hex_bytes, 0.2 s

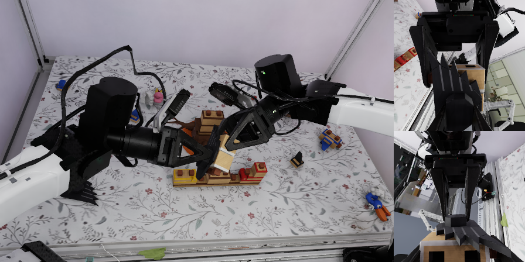R 115 423 316, -75 20 -63, -21 83 52, 74. L 72 420 290, 97 22 4, 21 -82 -53, 29. Camera 699, 12 77 63, 99 -15 0

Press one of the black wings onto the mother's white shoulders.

79A80980C82D7C68635AC85181D7BF823837831D19
